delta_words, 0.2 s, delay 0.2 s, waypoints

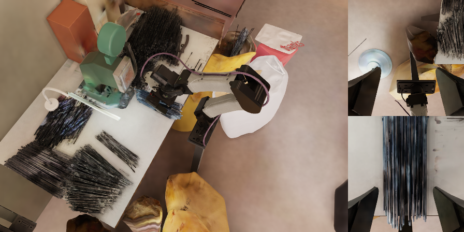R -45 1085 586, -46 86 22, 44 0 90, 87. L -406 800 23, -42 88 21, 45 0 89, 87. Camera 1121, 0 90 43, 100 0 0

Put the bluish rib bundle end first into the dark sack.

R left 2 down 11 away 2 tipaway 1 ccw 1 tipleft 1 open 1 L right 0
